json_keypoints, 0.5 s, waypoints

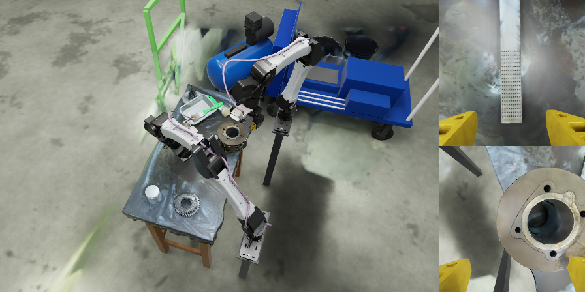R 154 -73 183, 11 31 -94, 94 -34 0, 77. L 381 59 76, -25 -35 -90, -84 54 2, 54. Camera 9 727 1187, 17 -54 -82, -95 -30 0
{"right": {"points": [140.4, -110.5, 295.8, 108.1, -56.6, 182.6, 199.5, -89.4, 182.6]}, "left": {"points": [410.8, 101.4, 184.5, 349.6, 78.8, 77.3, 411.6, 39.0, 75.6]}}

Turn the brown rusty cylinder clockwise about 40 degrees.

{"right": {"points": [146.2, -85.7, 215.7, 113.6, -31.6, 102.9, 204.4, -63.0, 102.6]}, "left": {"points": [410.8, 101.4, 184.5, 349.8, 78.6, 77.3, 411.3, 39.2, 75.6]}}
